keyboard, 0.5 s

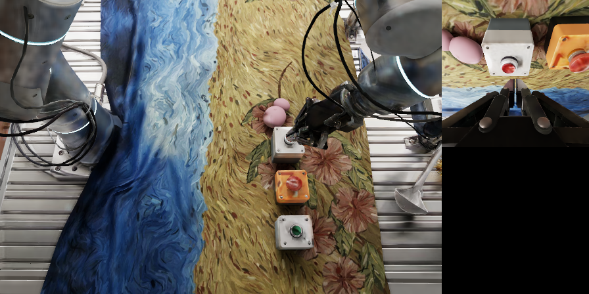R 156 718 307, -48 87 0, -1 0 -100, 0. Camera 842, -2 93 37, 100 2 0

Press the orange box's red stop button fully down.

> s29 x1
